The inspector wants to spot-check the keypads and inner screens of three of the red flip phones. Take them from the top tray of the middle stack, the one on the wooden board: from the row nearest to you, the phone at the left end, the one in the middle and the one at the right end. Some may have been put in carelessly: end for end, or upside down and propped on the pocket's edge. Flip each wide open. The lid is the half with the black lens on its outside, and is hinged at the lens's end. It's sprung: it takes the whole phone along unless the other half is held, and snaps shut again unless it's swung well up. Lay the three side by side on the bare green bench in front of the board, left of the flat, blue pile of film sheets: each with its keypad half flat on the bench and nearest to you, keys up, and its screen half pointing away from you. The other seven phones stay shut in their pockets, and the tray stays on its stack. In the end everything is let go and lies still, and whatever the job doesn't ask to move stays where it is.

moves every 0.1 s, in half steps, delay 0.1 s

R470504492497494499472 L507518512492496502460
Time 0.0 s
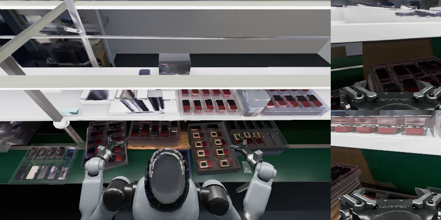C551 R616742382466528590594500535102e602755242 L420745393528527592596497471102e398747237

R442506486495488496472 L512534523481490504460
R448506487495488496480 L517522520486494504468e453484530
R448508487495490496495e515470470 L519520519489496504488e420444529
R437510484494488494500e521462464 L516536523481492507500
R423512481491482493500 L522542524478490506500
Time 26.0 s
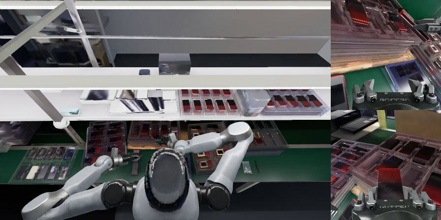C551 R480763390436557553571517568053e606674346 L457780365572551547569444454073e360698261

R522486482502468508490 L513472495518512475500
R523488484500468507490 L516470495519512477500
R523484484500468504490 L515468493519512477500
R524482486500468504490 L517466490521514476500
R522480482499468505490 L515464491521514476500
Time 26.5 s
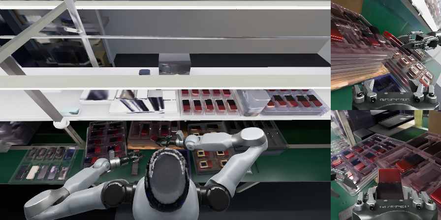C551 R484760381419552527544522587053e617671336 L463769363587522544548441435073e359698267

R525480483499468505490 L514464489519516477500
R525478480497468507490 L513460487520516479500
R527476479496468505490 L512458486521516480500e494484569
R527472475493468504490 L513454483519520481500e497462593
R527468472490470503490 L514450480519520481500
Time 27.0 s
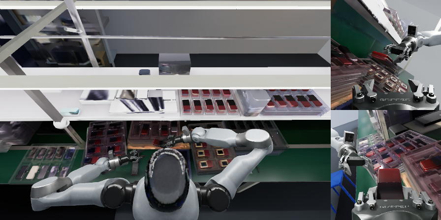C551 R491754371412548497512530595053e619669333 L468755359595495531524447418073e358694284

R527468475489476504490 L533462485514516489500e517448618
R520470479490482503490e502502496 L541478494509510495500e517468583
R515476482492486502490 L542478496505508497500
R511478487493490504490 L534482498502504496500
R510484489494494501490 L529488501
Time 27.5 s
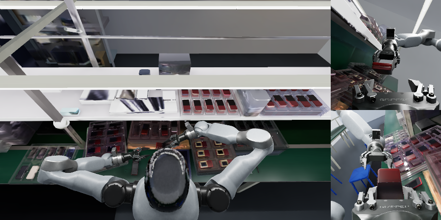C551 R496748364413544477495539592053e620668332 L477748357597486521512454412073e360685305

R508486493494496501490 L525496503
R506484494497496502490 L521498504e498516497
R505488497498498501490 L518496503e495522487
R504488495497498502490 L513496506
R504488495497496502490 L514496503
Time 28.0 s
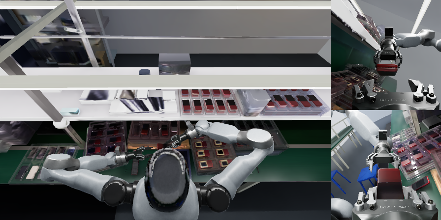C551 R498745361414542472491543590053e620668332 L482747358597486520512454412073e361687307

R505490497 L515498502
R503492498498498501490 L514498503e499512498
R501492497 L507498500e498512492
R499496503
hold
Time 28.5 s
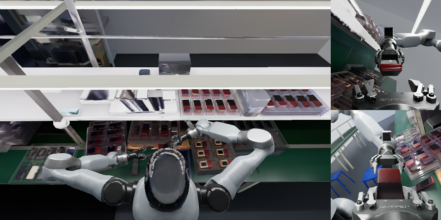C551 R499744360414541469490545589053e620668332 L484746358597486520511454412073e362687309

hold
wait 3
L525496506500500500492
L551494511500500500492
L560488506501504497494
L551490504
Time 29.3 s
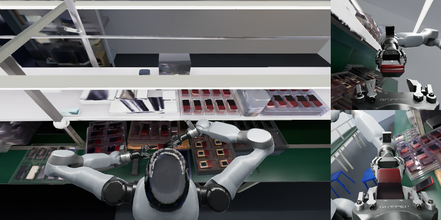C551 R498744361414541469490545589053e620668332 L492745360597486520511454412066e363687314

L541494506e509514523
L535492504e505516513
L518494503500500500472
L509498499500500500472
L502500499500500500481
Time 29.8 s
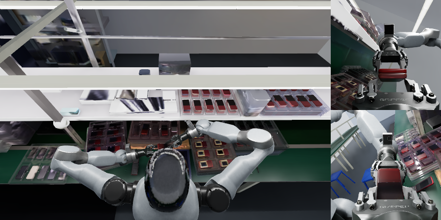C551 R499744361414541469490545589053e620668331 L498744361597486520511454412053e366689319

L503500501500500500485
L503500501500500500485
L503500501500500500485
R497478502500504507490 L498484501501500497490
R494456506499510514490 L494466501502498492490
R492424510498516524490 L489442502503498486490
R491406512500518531490 L488430503505498485490
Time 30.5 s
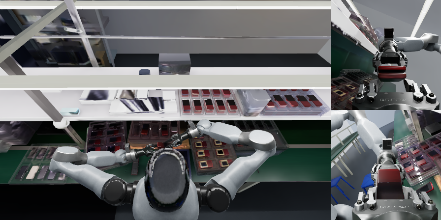C551 R497736362409532475491545589053e623669327 L497738362596480521510454412053e364688316

R491402512501520532490 L486424504505496485490
R492402510501520532490 L487424501505496485490
R495404510501518532490 L487424501504496484490
R495404510501518532490 L488424503504498484490
R496408509502518534490 L487426501505498485490
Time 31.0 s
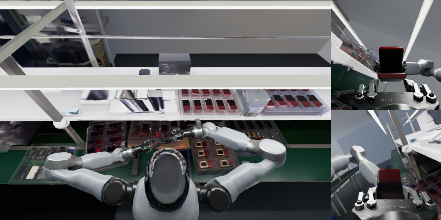C551 R495710366400503492494542591053e631673317 L493718363591466523507457410053e361688307

R497408507503518533490 L488426500505498485490
R499410505502518531490 L488424500504498484490
R499410505502518531490 L488424500504496484490
R500412504503516533490 L488426500504496484490
R500412504502516534490 L488426503504496484490
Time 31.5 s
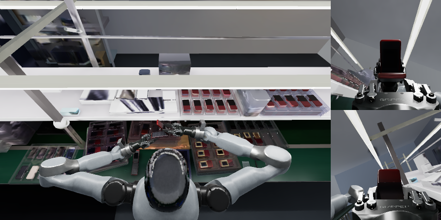C551 R493685368404473508497538592053e634677313 L490698364585452524504460408053e359688301

R500414504503516533490 L488424503505498485490
R501414502503514533490 L488424503507498484490
R499414503503514533490 L488424503506496483490
R498416501503514533490 L487424501504496484490e498506489
R500418500503514533490e485530537 L488424503505496485490
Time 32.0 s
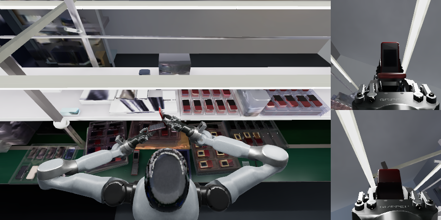C551 R493661370419445519499534594053e632681317 L487678365576440524501464407053e359688299

R498420501503512533490e482540544 L488424503504496484490
R501434502503510528490 L490434503503496486490
R500446500503508524490 L493444504504498488490
R499472498503504512490 L497468502503500493521
R501494497 L499488498502500499521
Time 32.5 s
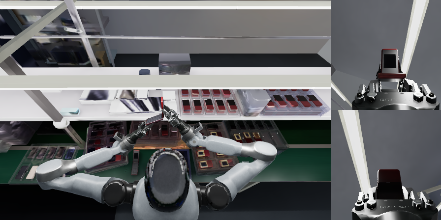C551 R493645372436427524500532595053e628688325 L484664366569431524499466406056e359688298

L499498498500500500516
L500498500500500500505
hold
hold
hold
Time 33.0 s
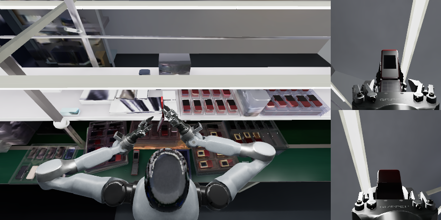C551 R493645371436427524500532595053e628690326 L484664366569432524499466406073e359688299

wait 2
R486518504501500490490 L496520505503504505500
R471536506503500482490 L493540509505510513500
R463550515504502476490 L489558521506510517500
R458556516507502473490e498500504 L487562524507510519500
R463546513504500476490e498506504 L489554521506510517500
R467544515503500477490 L487552522507508519500
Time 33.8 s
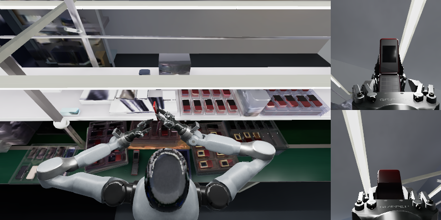C551 R484658373422441521505527596053e627688326 L482676368580441512494472404073e359688301

R465548512504500476490 L488550519509508518500
R468544512505502481490 L488544519508508516500
R480526510502500487490 L493530511504506511500
R484522508503500489490 L493522511504502507500
R484522508503502489490 L495522508505504509500
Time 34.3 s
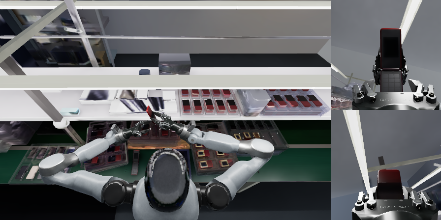C551 R477667374413454518509522597053e626686328 L481685371587450504491476403073e360687304

R484522508501500490490 L495522508503504510500
R489516504502500492490e498504504 L495516508503502505500e500508500
R491514505503500493490e499506503 L496512505503502505500e500508500
R491510505501500495490 L495512503
R491512505 L495512503502500503500
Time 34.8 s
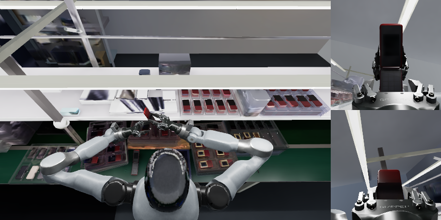C551 R474672375410460517510520598053e625686329 L480689372589455500490478403073e361687306

R490510503501500495490 L496514505503502505500
R491512505500502493490 L496512505
R496506505 L498508504
L500504500
hold
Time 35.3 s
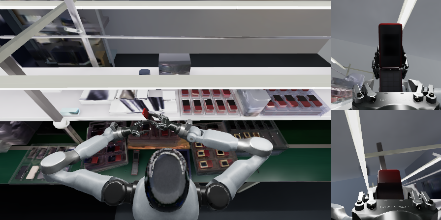C551 R473674376409463518512519598053e624685330 L479690373590457499489480403073e361687307

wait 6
L515496498499500498492
L528490497499500494492
L532488495498500492494
L528490497499500494500
L515494498498500497471
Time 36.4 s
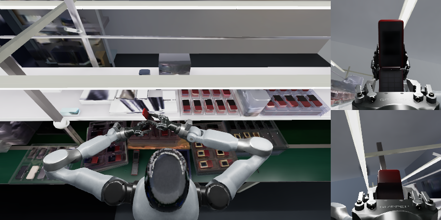C551 R472674376409463518512519598053e624685330 L484689372589454500489479403065e362687310

L504498500499500498471
L499498503500500500481
L500498500500500500485
L500498500500500500485
L500496500500500500485
R500500500500500500518
